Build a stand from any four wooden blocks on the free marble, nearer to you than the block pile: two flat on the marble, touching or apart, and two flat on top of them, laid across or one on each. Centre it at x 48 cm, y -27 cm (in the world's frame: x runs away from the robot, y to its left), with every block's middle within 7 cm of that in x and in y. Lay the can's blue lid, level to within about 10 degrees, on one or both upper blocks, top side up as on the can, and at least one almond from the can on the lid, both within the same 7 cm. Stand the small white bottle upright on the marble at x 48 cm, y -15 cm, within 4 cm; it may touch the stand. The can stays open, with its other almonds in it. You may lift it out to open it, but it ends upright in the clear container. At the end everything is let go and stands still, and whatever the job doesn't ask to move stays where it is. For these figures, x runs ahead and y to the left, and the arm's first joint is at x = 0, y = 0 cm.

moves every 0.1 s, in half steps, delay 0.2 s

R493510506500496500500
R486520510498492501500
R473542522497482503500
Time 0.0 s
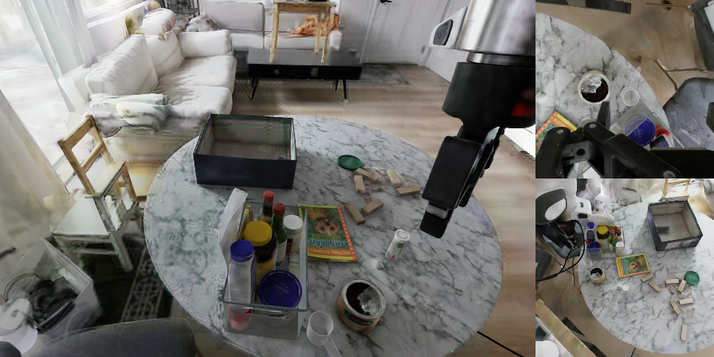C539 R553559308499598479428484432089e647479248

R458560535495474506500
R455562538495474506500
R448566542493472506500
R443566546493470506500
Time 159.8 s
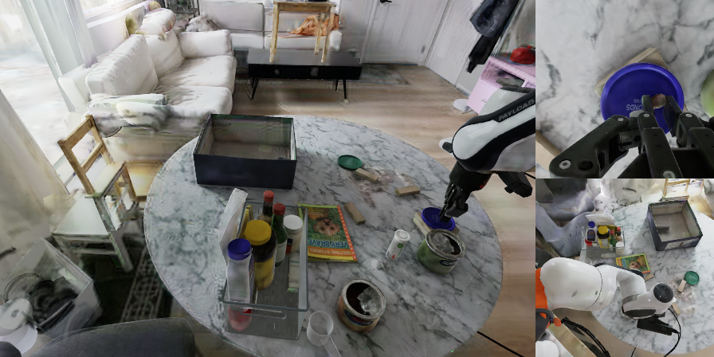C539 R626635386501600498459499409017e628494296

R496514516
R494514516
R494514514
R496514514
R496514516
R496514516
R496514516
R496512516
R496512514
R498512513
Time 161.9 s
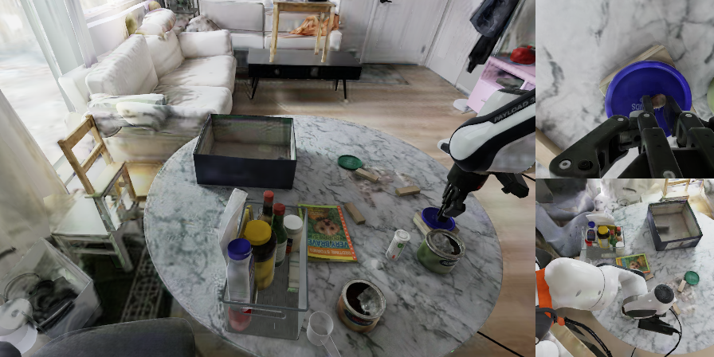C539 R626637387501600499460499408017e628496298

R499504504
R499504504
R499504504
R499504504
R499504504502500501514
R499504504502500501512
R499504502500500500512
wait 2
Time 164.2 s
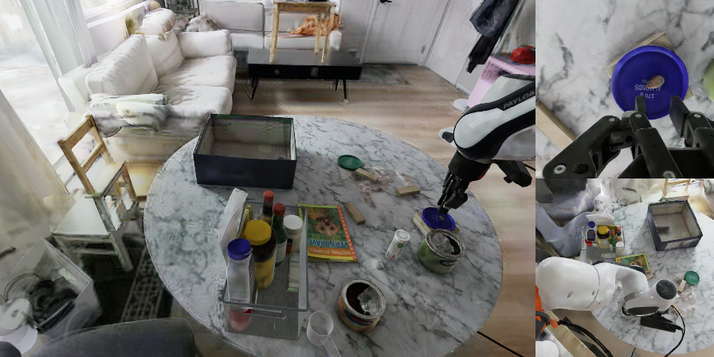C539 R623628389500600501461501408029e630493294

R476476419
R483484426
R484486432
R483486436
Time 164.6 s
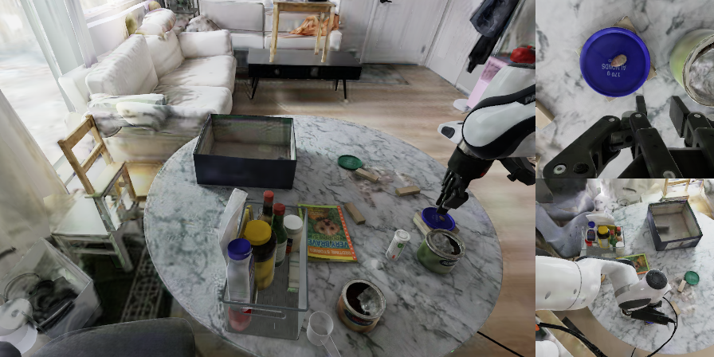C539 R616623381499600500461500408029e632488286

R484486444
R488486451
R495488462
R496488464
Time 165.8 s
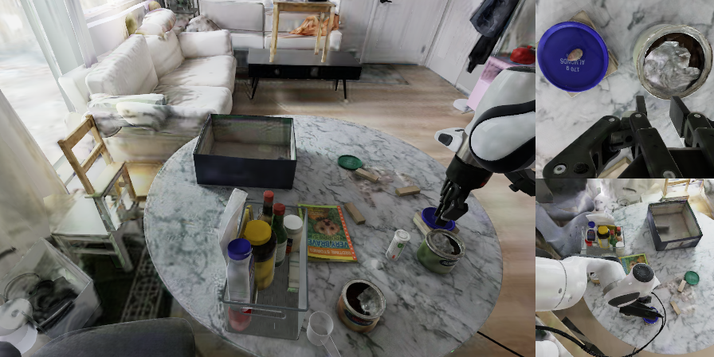C539 R610622371500600498461498408029e634485280

R503492480
R503492480
R503492480
R503492480
R503492480
R503492482
R502494487
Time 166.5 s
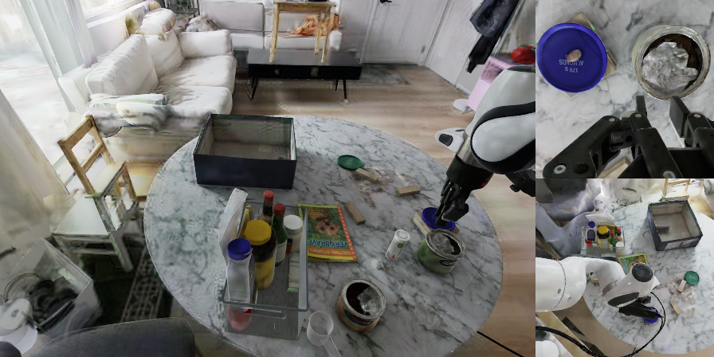C539 R610622370500600498461499408029e634485280

R503496495
R504498499
R505500503
R505502503
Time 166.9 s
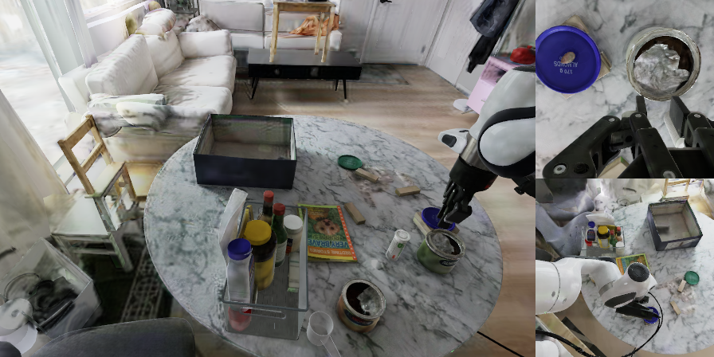C539 R610620368500600499460499408029e635484277

R505502503
R503502503
R503502503
R503502503
R503502503
R503502503
R503502503
R514508506
R523512508
R541528513
R553540518
R547554518
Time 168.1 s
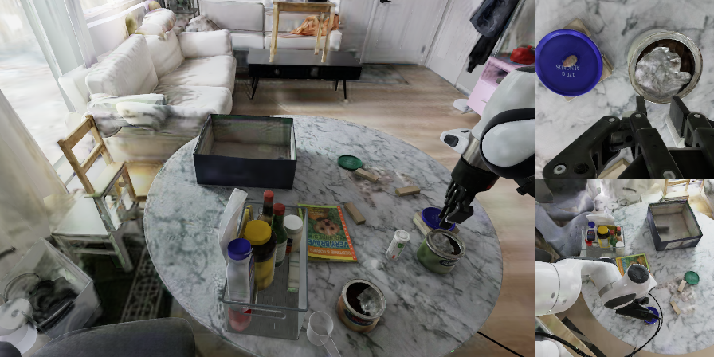C539 R611621368500600500459500409029e636484277

R534564515
R516564512
R505560511
R501550510
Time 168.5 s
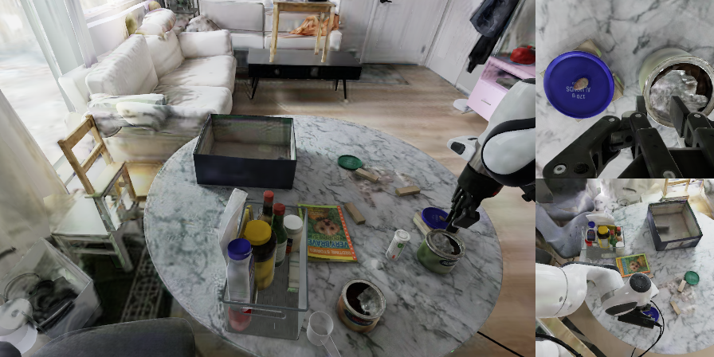C539 R618626369501600500459501409029e635485280

R498542509
R496534509
R495530510
R495526510
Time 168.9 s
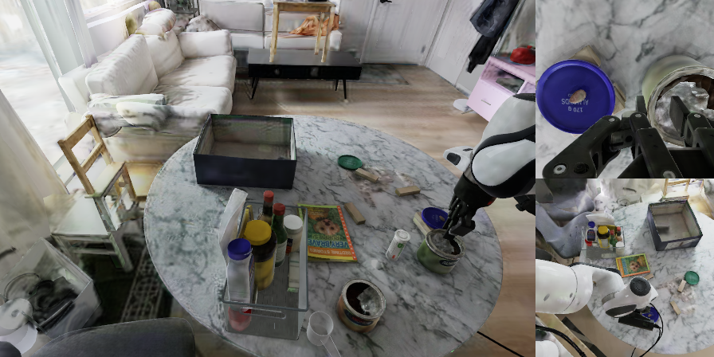C539 R619632369502600500459501409029e632487284

R497522511
R497518511
R497514511
R497512511
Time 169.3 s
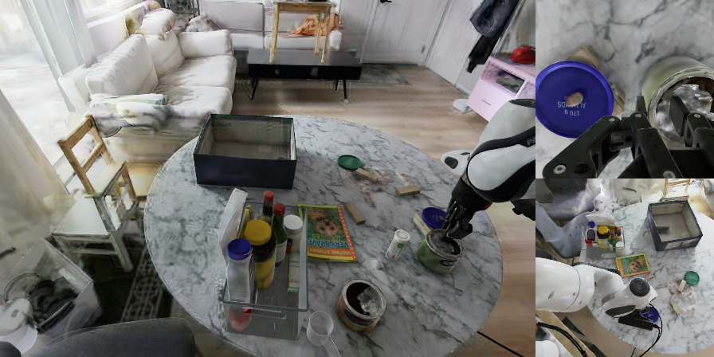C539 R619635369502600500459501409029e630488286

R497512511
R497510511499498502471
R499508511501498502471
R496506509501498502475
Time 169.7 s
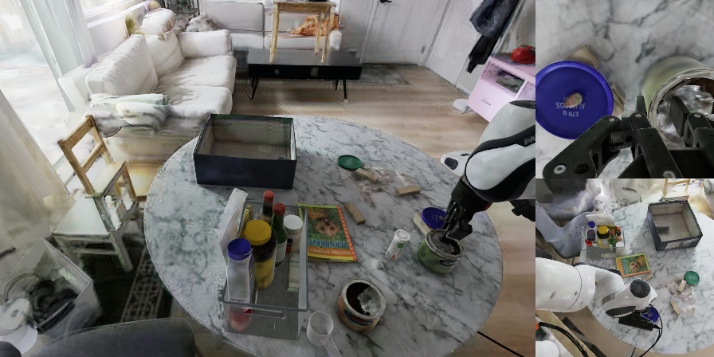C539 R618635369501600500459500409027e630488286

R496504507500498500486
R497504505498500501489
R497504505498500501489
R497504505498500501489
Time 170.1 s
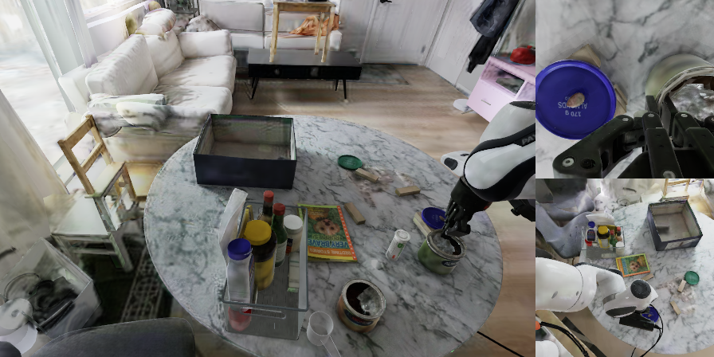C539 R619636370500600500460500408011e630489287

R497504505
R497504505
R497504505
R497504505
R497490503
R498476501
R499452498
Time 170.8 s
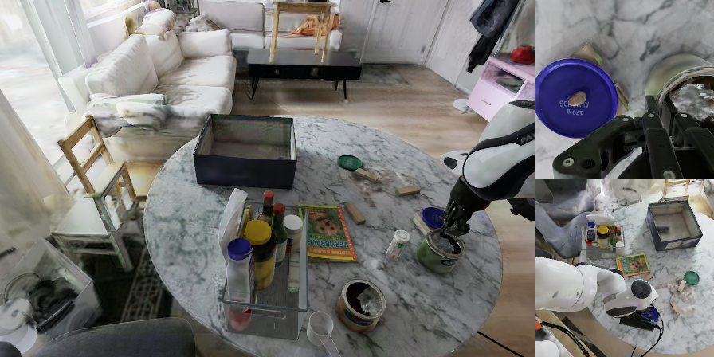C539 R618636370500600501459501409011e630489287

R501428496
R502388493
R505354488
R508336485
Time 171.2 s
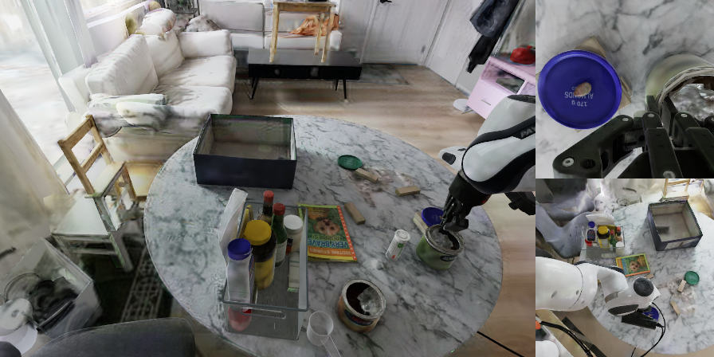C539 R617632372500600500461500408011e631488286

R507330481
R510360476
R510394476
R512438478
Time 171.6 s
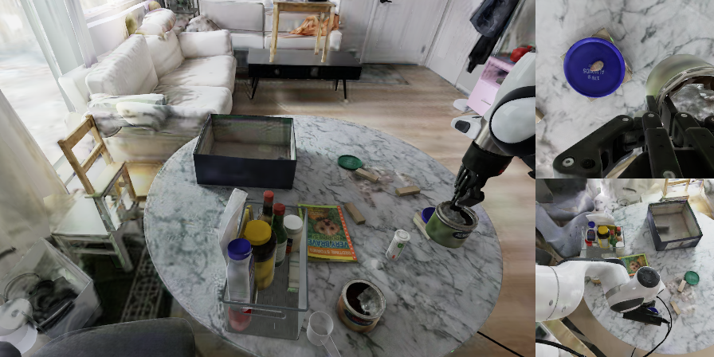C539 R617615373499600500461499408011e638483277

R515468479
R516486483498504494490
R514490485498504494490
R514490485
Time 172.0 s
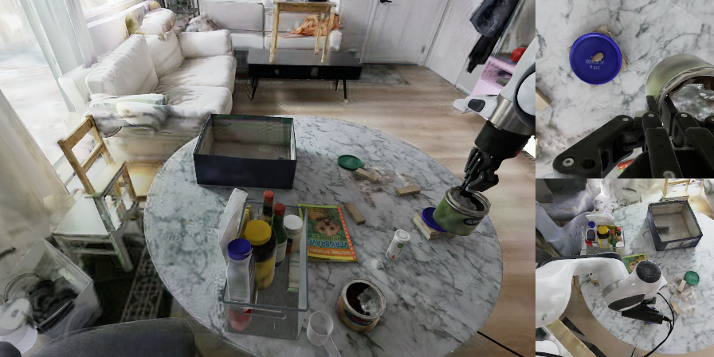C539 R616603372498600500461499408011e643481270

R514490485
R513490486
R513490486
R513490486
R513490486
R513490486
R511490486
R505490490
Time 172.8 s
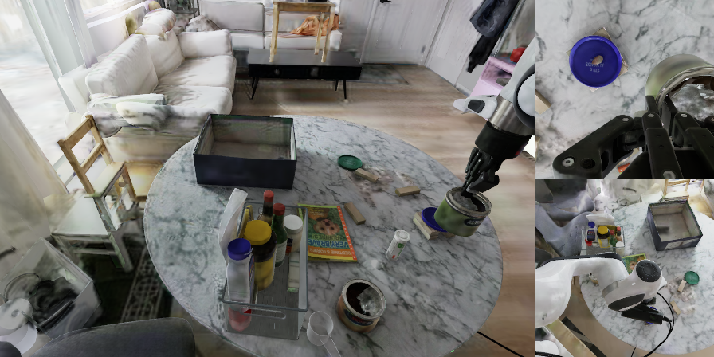C539 R617603372499600500461499408011e643481270

R502492491
R500494492
R500496492
R500498492
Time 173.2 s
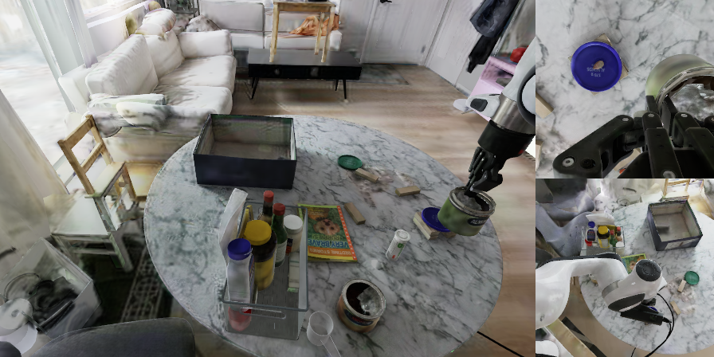C539 R618602371501600499460500409011e643481269

R500498492
R498498492
R498498492
R498498492
R500498492
R500498492
R500498492
R500500492
R486496487
R472494483
R447488476
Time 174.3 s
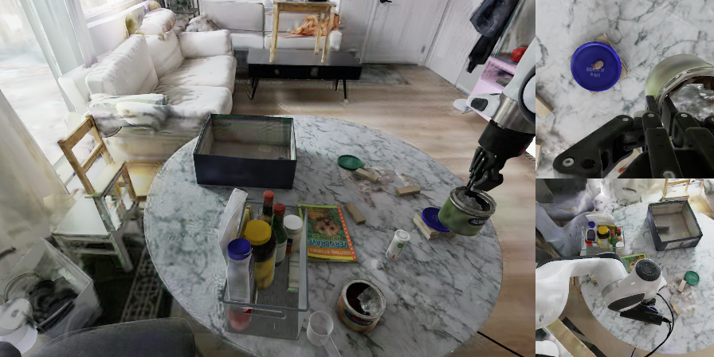C539 R618602371501600499460500409011e644481268

R426482469
R420480467
R413478465
R413478467
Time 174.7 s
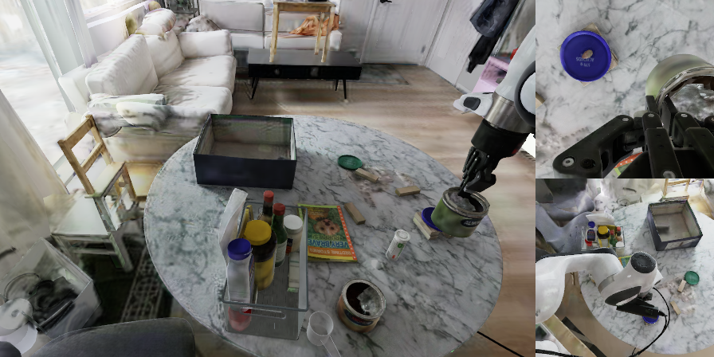C539 R611600368500600499459500409011e644481267

R413478467
R435482477
R434482480
R429482479
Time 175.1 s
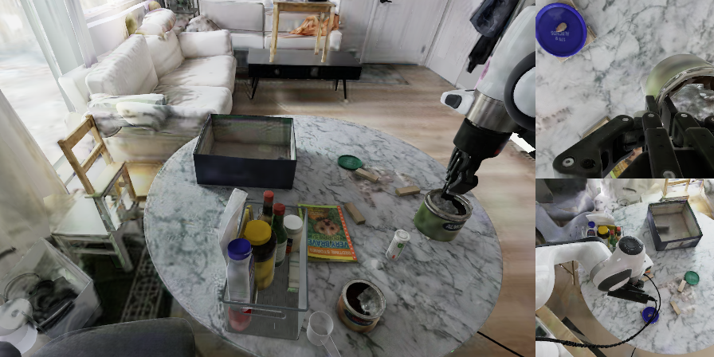C539 R598597363500600500460500408011e643480265

R416480477
R432484482
R428486481
R424488481
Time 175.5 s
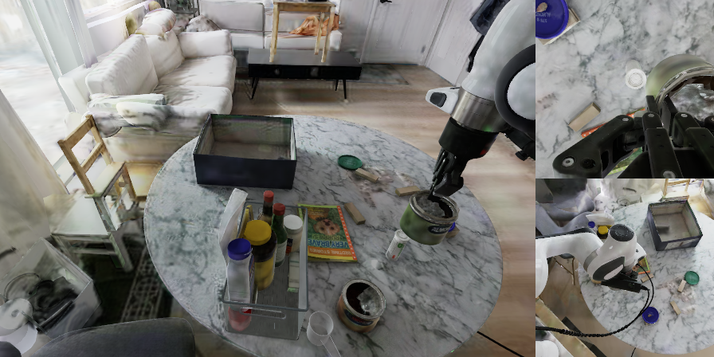C539 R588595359500600500460500408011e642480264

R412490476
R426494482
R422500481
R418504482
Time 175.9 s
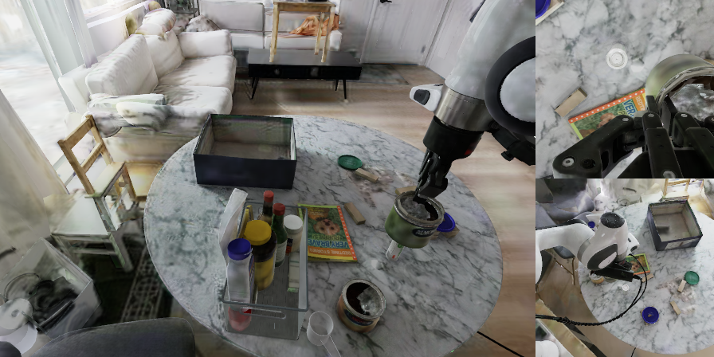C539 R578593355500600501460501408011e641480263

R406506479
R420508484
R415510481
R411512480
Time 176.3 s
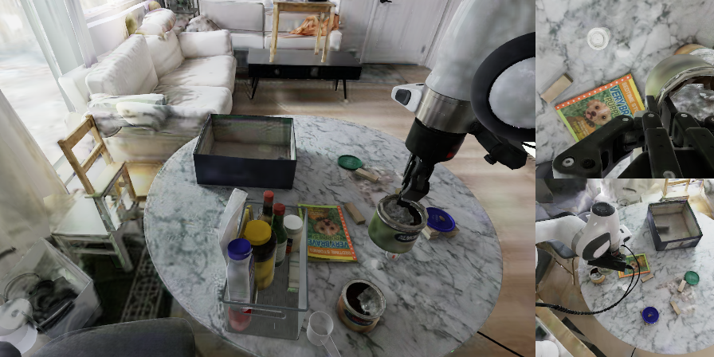C539 R567591350501600501460502408011e638480263

R402512477
R415512481
R413514480
R408514477
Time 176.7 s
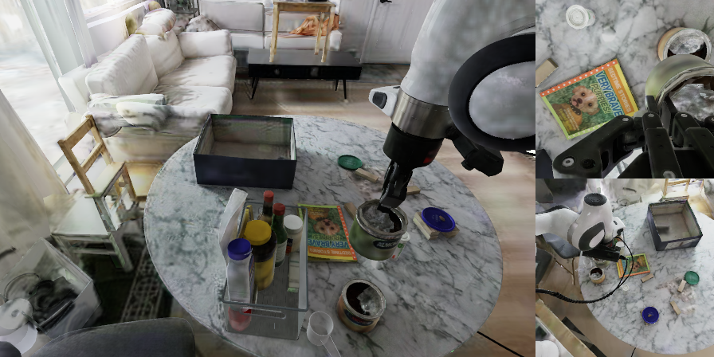C539 R557592346501600502460502408011e634481265

R398514473
R415514479
R412514478
R408514477
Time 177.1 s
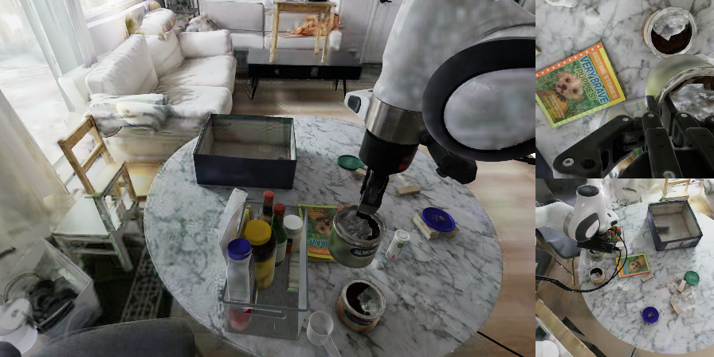C539 R546592342501600502460502408011e630482267

R398514472
R414514477
R417520480
R424522489
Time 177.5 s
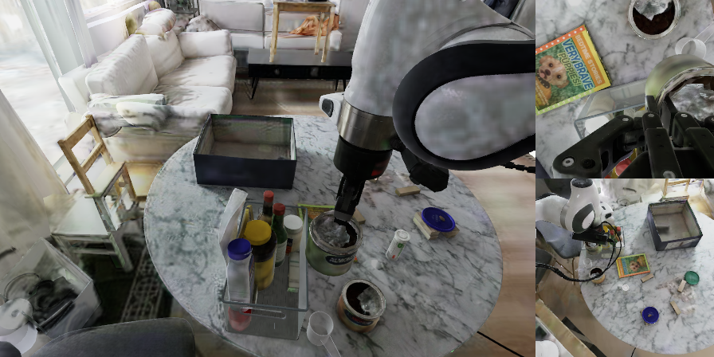C539 R535592338501600502460502408011e625484269

R429524492
R433524492
R440524493
R448522494
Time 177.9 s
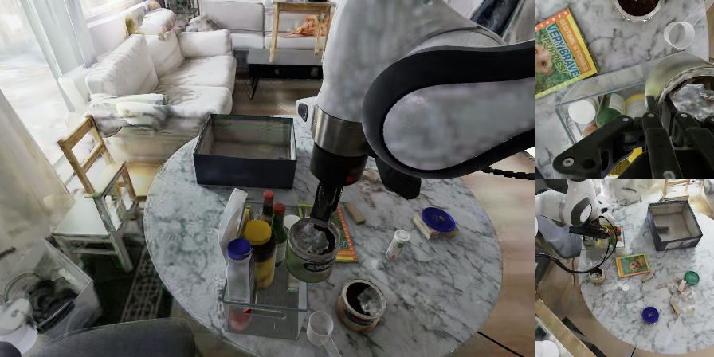C539 R527593336500600502460502408011e620486270

R455522496
R460522499
R463522501
R463522501
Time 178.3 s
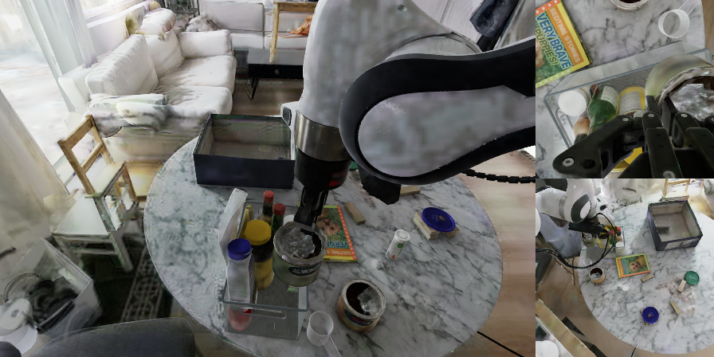C539 R522594335500600502460501409011e617487272

R465524500
R469522501
R475520499
R479516500
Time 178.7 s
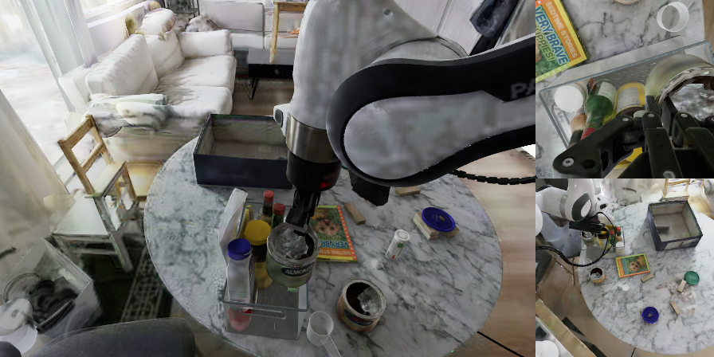C539 R519595335500600501460501409011e615488273

R481514499
R482514497
R482514497
R482514497
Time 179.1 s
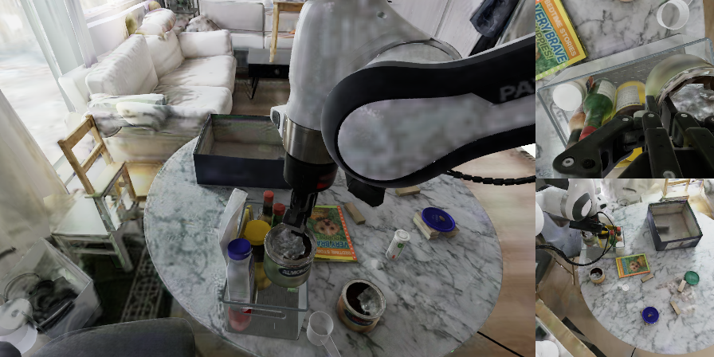C539 R518596335500600501460501409011e614489274

R482514497
R482514497
R482516497
R484516496
R485514498
R487512500
R487510500
R489508499
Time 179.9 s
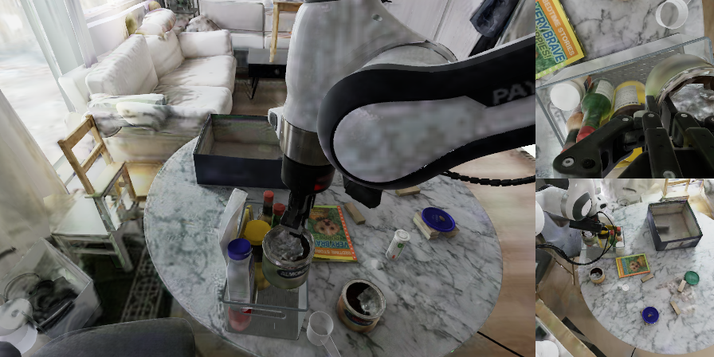C539 R518596335501600501460501408011e613489274

R489508499
R492508500
R494508500
R494506500
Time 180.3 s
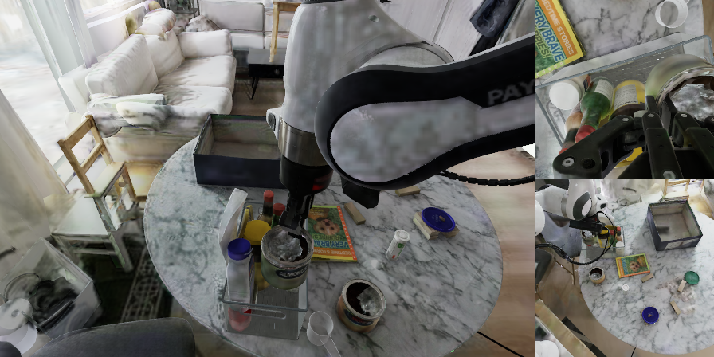C539 R517597335501600501460501408011e613490274

R494506500
R494506500
R494506500
R494506500
R496506499
R496504499
hold
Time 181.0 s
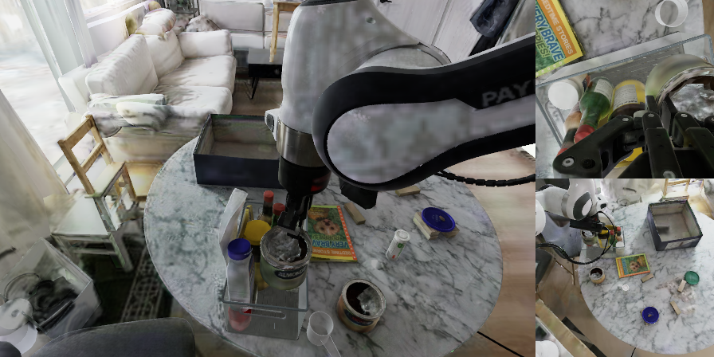C539 R517597335501600501460501408011e613490275

hold
hold
hold
R499514498
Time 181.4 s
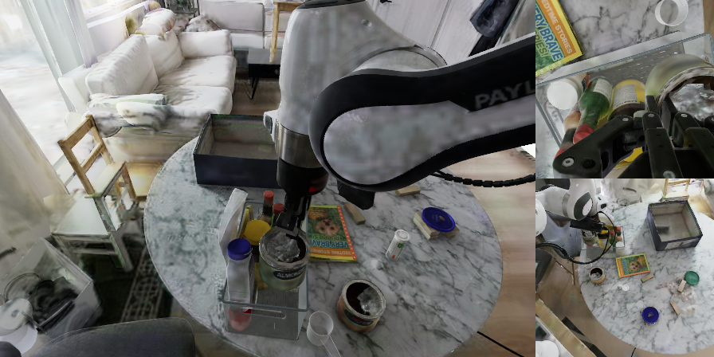C539 R516598335501600500460501408011e612490275

R499528498
R499552498
R498572499
R498590501
R500602500
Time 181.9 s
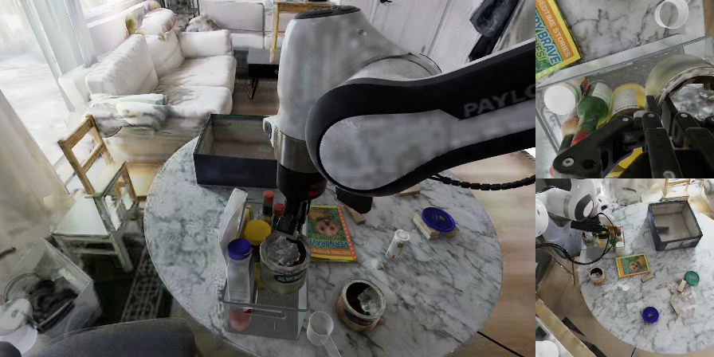C539 R517601335502600499460500408011e611492276

R502588499
R504582499504500505490
R502578499504500505490
R502572499504500505490
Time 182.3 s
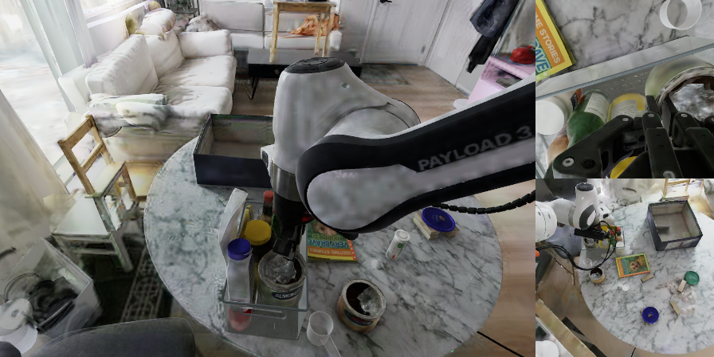C539 R517613335503600498460499409011e607495279

R504568501504500505490
R504548501504498505490
R504540501504498505490
R502534501506498505490
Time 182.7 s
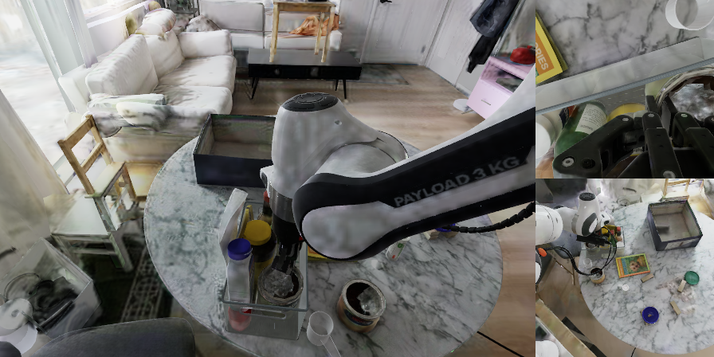C539 R517625335502600498459499409011e603498282

R502526501506498505490
R504526501506498505490
R504524501505498503490
R506520500
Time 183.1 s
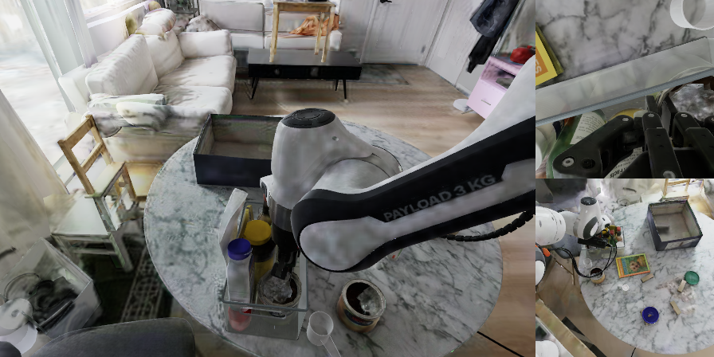C539 R516630335502600498459499409011e601500283

R504520501
R504520501506498505490
R502516501506498505490
R504516501506498505490
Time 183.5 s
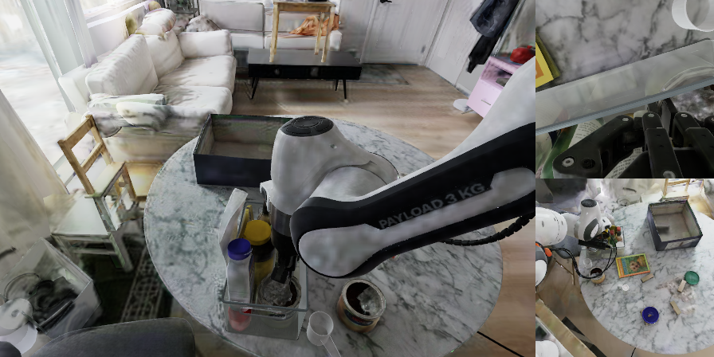C539 R516633335502600498459499409011e600502284

R504516501505498503490
R504514501
R504514501505498503490
R504510501506498505490
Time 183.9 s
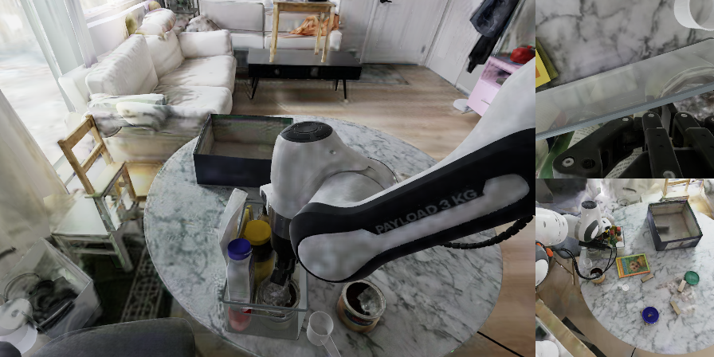C539 R516634335502600498459499409011e599502284

R502510501506498505490
R504510501505498503490
R506508500
R506508500
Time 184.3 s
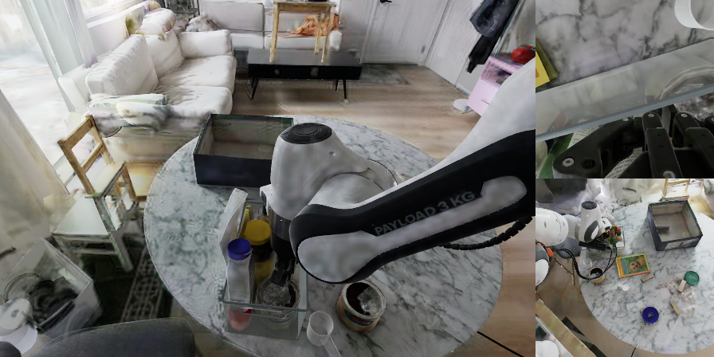C539 R516635335502600498459499409011e599503284

R506508500
R506508500
R506508500
R506508500
R508508500
R508508500
R508508500
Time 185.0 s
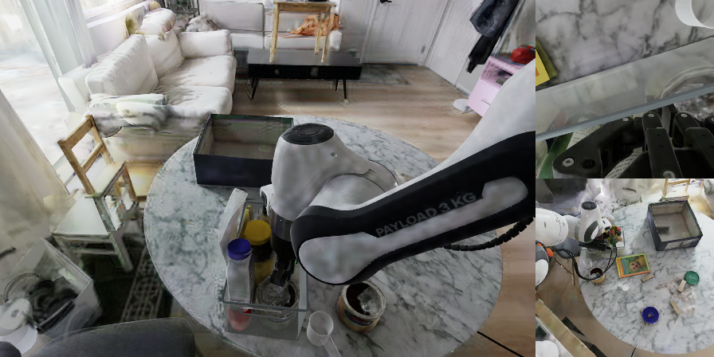C539 R516635335501600499459499409011e599502284

R506508500
R506508500
R506508500
R506508500502500499514
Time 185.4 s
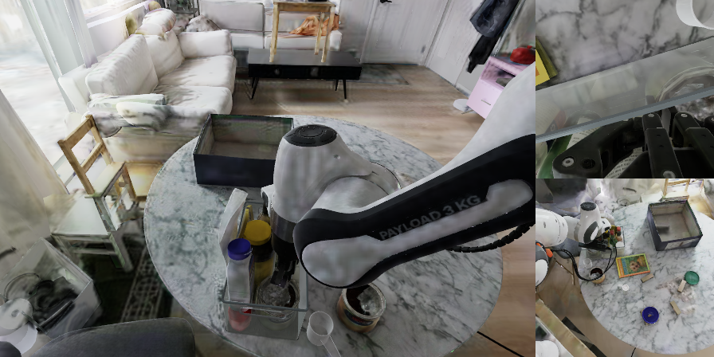C539 R516635335500600499460499408011e600502284

R506508500502500499514
R506508500502500499514
R504504501501500498505
R503498503
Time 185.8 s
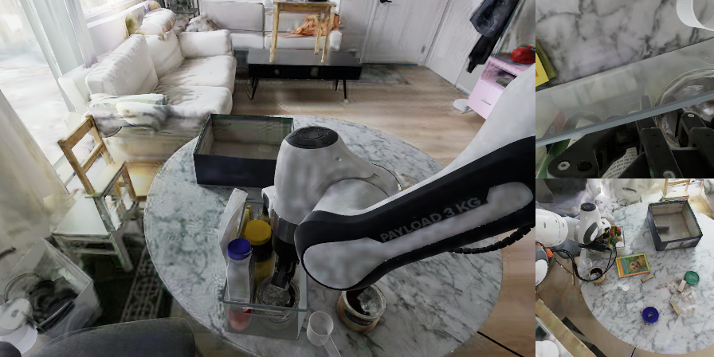C539 R516636335500600499460499408023e600502284

R501498504
R501498504
R501498504
R501496504
R501496504
R501496504
R501482504
R499468502
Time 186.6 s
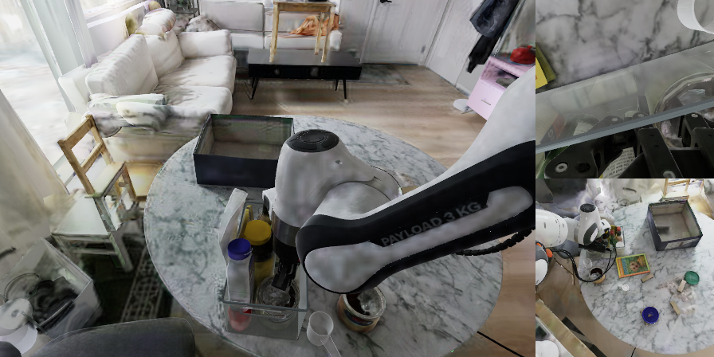C539 R517636335500600500460500408025e600502284

R497444503
R496420501
R500386500
R503362497
R522350504497500497539
R542350507497500497539
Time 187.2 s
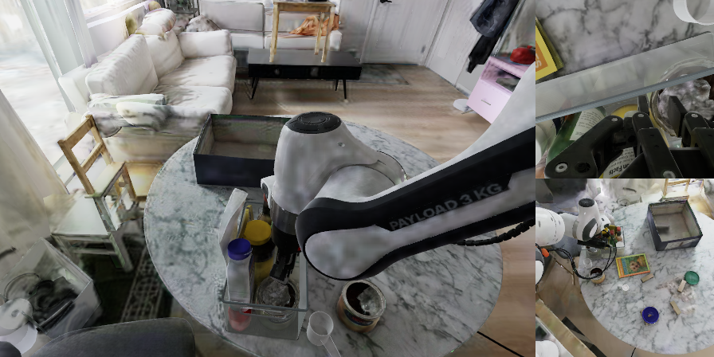C539 R515628336499600501460501408025e602499282

R567394516497500497535
R588440522496498499525
R603482524496496499516
R585500513493496498506
